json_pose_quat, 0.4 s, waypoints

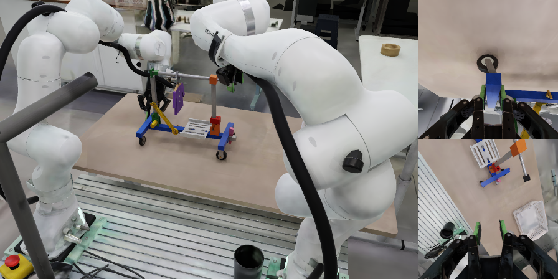R 266 -106 353, 29 1 -96, 89 -36 27, 38. L 451 273 64, -50 -1 -86, 2 -100 0, 23. Camera -731 -326 829, 80 24 -55, 29 -96 0
{"right": {"position": [0.266, -0.106, 0.353], "rotation": [0.081, 0.814, 0.561, 0.125], "gripper": 0.038}, "left": {"position": [0.451, 0.273, 0.064], "rotation": [0.003, 0.965, 0.011, -0.261], "gripper": 0.023}}

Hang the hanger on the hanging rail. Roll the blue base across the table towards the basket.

{"right": {"position": [0.240, -0.132, 0.270], "rotation": [0.173, 0.805, 0.551, 0.133]}, "left": {"position": [0.452, 0.273, 0.062], "gripper": 0.000}}
